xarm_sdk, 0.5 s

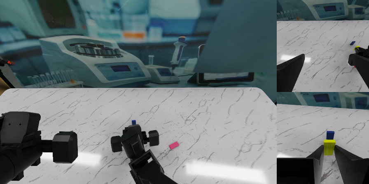R 476 17 56, 87 14 -48, 16 -99 0, 17. L 352 220 276, 75 -1 -66, -1 -100 0, 86. Camera 182 -11 619, 69 1 -72, 1 -100 -1
right.set_servo_cartesian([476.2, 17.5, 56.1, 180.0, -61.5, 9.4])
right.set_gripper_position(167)
left.set_servo_cartesian([351.8, 219.5, 276.0, 179.6, -48.9, -0.5])
left.set_gripper_position(850)

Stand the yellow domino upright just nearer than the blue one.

right.set_servo_cartesian([476.2, 16.6, 35.8, 180.2, -61.5, 9.1])
right.set_gripper_position(125)
left.set_servo_cartesian([351.8, 219.5, 276.0, 179.6, -48.9, -0.4])
